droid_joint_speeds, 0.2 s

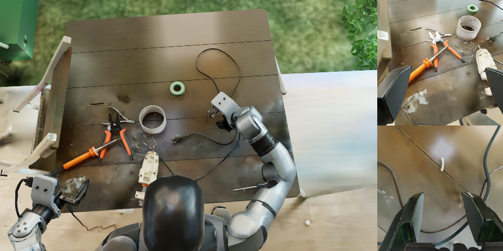R joints -75 -49 36 8 37 78 39, 355 -129 59, 31 32 -90, 69 -72 -1, 43. L joints 60 56 109 -31 -84 62 -47, 151 287 211, 78 -29 -55, -33 -94 2, 82. Camera 33 -22 976, 31 1 -95, -2 -100 -1

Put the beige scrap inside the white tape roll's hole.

[-0.19, 0.24, 0.07, 0.35, -0.08, 0.04, -0.03, 0.46, 0.00, 0.00, 0.00, 0.00, 0.00, 0.00, 0.00, 0.00]
